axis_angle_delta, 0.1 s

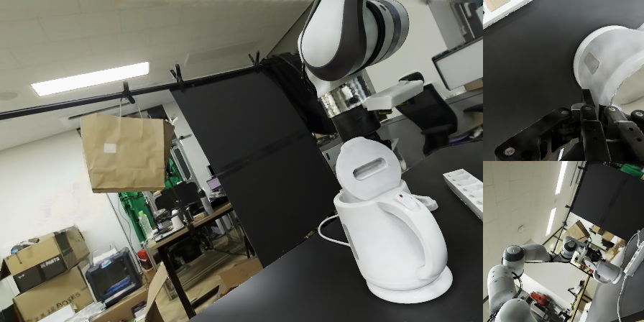R 656 114 156, 0 0 -100, -16 99 0, 6. Camera 307 507 326, 93 -37 0, -34 -84 -42

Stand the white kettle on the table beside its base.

position: -0.1 -0.2 2.9; rotation: -0.30 0.56 -0.78 0.3; gripper: 0.0
